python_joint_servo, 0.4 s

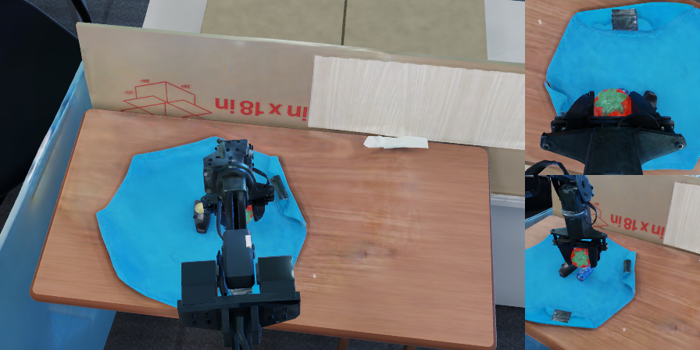R joints 11 3 27 0 58 -7, 280 48 71, 3 0 -100, -29 96 -1, 36. Camera -196 -40 965, 52 6 -85, 12 -99 0
arm.servo_j([0.187, 0.046, 0.478, 0.004, 1.009, -0.121])
arm.gripper.move(0.036)

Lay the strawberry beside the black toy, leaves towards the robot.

arm.servo_j([0.371, 0.123, 0.376, -0.002, 1.038, 0.200])
arm.gripper.move(0.027)
